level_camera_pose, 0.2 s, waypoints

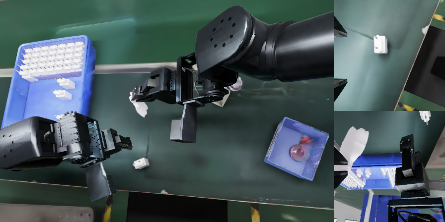R -167 477 191, -87 50 5, -49 -87 2, 9. L -264 591 70, 0 100 -1, -95 -1 -32, 63. Camera 715, -19 94 29, 98 19 0
R458619298413550505451413502009 L434648268500600499405499468063

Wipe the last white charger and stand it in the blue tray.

R458619298413549505451413502000 L439649263500600499405500468067
